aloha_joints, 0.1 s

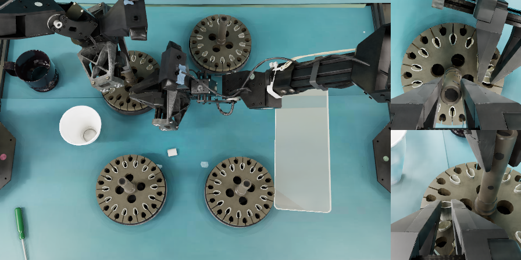R joints -16 34 15 -21 -28 16, 133 122 58, 9 92 -37, 99 -10 -1, 8. L joints 33 -3 34 -16 37 35, 176 132 112, 7 -40 -91, -99 -15 -1, 16. Camera -157 6 797, 28 -1 -96, 0 -100 1
[0.572, -0.054, 0.601, -0.285, 0.651, 0.611, 0.24, -0.277, 0.597, 0.259, -0.374, -0.496, 0.272, 0.12]

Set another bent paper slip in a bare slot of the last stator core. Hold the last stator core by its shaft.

[0.572, -0.054, 0.601, -0.285, 0.651, 0.611, 0.00, -0.268, 0.600, 0.239, -0.363, -0.523, 0.262, 0.00]
